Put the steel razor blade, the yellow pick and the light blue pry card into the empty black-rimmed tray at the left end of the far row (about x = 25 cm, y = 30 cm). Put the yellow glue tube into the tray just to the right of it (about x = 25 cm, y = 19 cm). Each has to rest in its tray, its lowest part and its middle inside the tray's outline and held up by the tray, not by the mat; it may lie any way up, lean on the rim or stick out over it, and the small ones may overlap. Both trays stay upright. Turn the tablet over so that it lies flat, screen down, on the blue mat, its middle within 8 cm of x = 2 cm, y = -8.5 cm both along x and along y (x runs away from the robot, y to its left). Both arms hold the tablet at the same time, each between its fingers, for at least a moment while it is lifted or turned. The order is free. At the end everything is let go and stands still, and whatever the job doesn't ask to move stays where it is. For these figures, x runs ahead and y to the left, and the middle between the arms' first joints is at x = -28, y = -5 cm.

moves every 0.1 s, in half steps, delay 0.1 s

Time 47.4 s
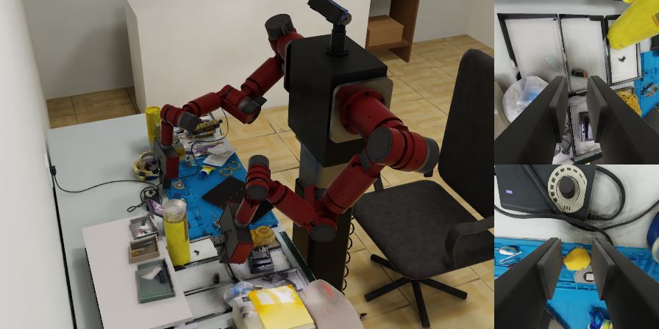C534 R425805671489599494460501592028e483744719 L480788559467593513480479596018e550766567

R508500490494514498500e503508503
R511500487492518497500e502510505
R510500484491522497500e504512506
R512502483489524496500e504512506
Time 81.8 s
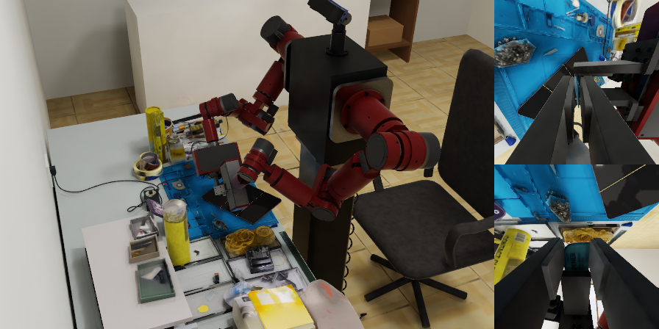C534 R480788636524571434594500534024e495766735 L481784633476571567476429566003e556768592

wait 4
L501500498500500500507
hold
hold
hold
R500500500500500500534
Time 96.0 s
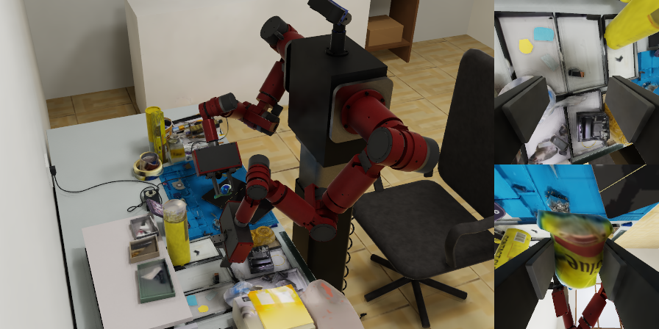C534 R480788636524571433594500534038e499767732 L479788566467592519480474594056e551766571

L496486673546502497500e502504558
L505472695553502495500e506502566
L517456695552502491500e505498568
L525448673547504487500e504494561
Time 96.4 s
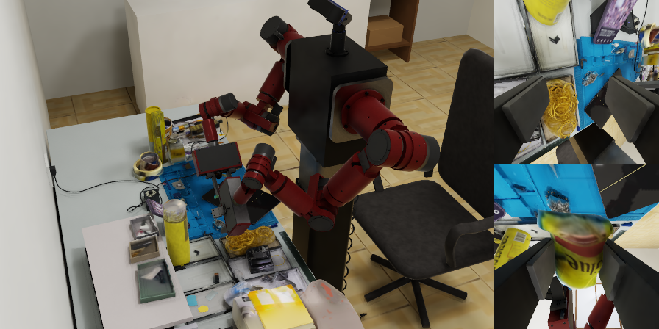C534 R480788636524571433594500534038e499767732 L479783601470583548478445581056e551766581

L524450634538504488500e504492548
L517466578524504494500e503496529
L506488530509502499500e502498511
L501498504
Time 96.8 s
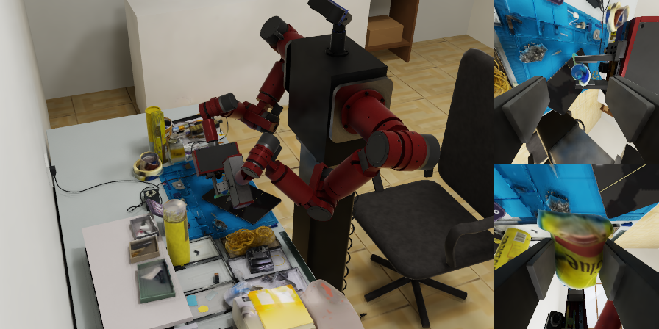C534 R480788636524571433594500534038e499767732 L483774624476571566476429567056e552765590

hold
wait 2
L495514515e505502504
L483544543e514508514
L480568563e520512520
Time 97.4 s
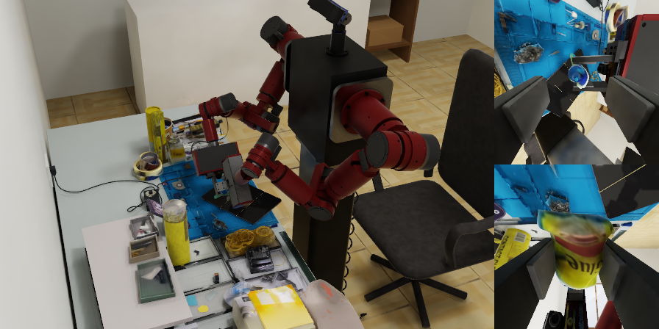C534 R480788636524571433594500534038e499767732 L482777628475570567476429566056e553766591

L487558553e517508517
L501526522e508504507
L503504503
hold
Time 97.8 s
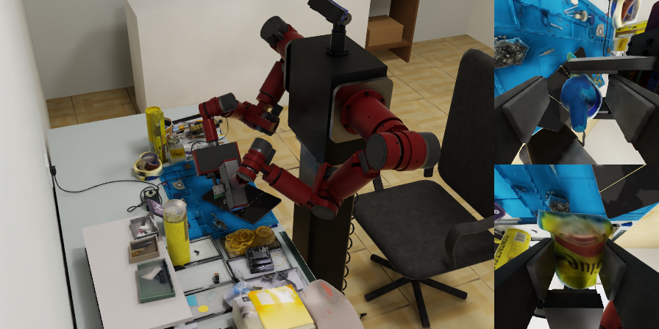C534 R480788636524571433594500534038e499767732 L480786636476570567476429566056e556768593

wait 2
L500502500500500500495
L500502500500500500495
L500500500498500499493
L500500500500500500493
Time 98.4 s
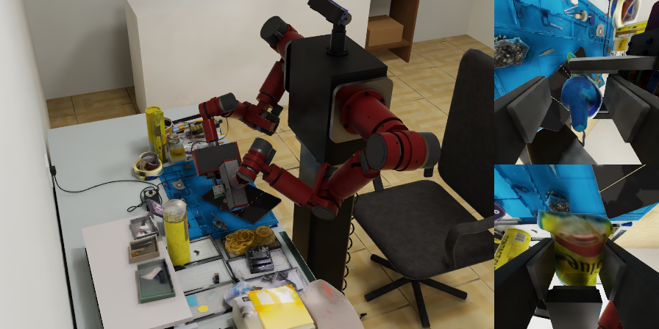C534 R480788636524571433594500534038e499767732 L480786636476571567476429567050e556768593

L499500502500500500493
L500500500500500500493
L500500500500500500493
L500500500500500500493
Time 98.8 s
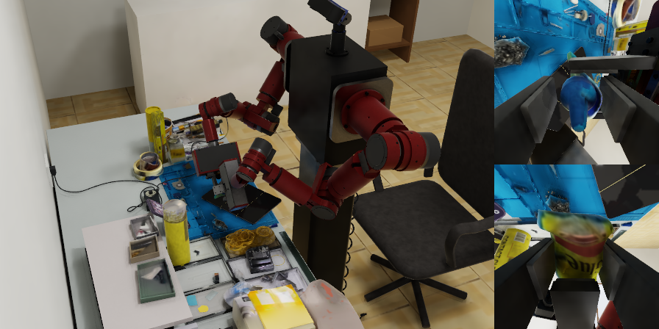C534 R480788636524571433594500534038e499767732 L480786636476571567476429566040e556768593

L500500500500500500493
L500500500500500500493
L500500500500500500493
L500500500500500500493
